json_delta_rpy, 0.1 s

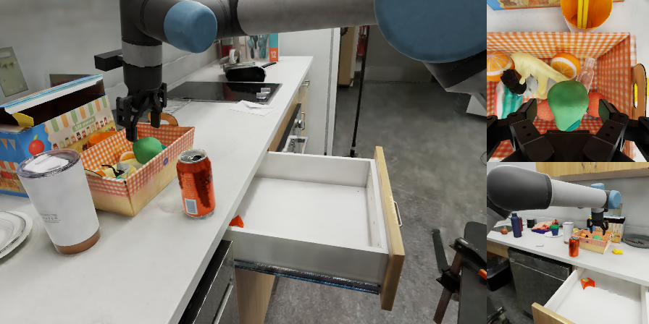R 849 74 122, 21 4 -98, 21 -98 0, 76. Camera 291 492 381, 51 -72 -47, -83 -55 -5

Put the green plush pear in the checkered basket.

{"arm": {"position": {"x": -0.4, "y": 0.0, "z": 6.1}}}
